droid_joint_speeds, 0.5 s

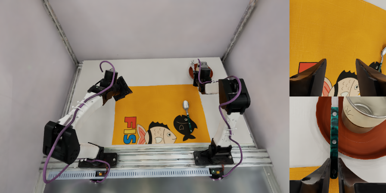R joints 1 116 60 26 4 1, 513 -309 40, 85 -6 -52, -6 -100 2, 12. L joints -20 75 57 -27 3 -44, 323 152 175, 64 -29 -71, 20 -84 51, 49. Camera -190 50 916, 55 0 -83, -2 -100 -1

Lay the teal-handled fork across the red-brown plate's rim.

[0.00, 0.00, 0.00, 0.00, 0.00, 0.00, 1.00, 0.00, 0.00, 0.00, 0.00, 0.00, 0.01, 0.45]
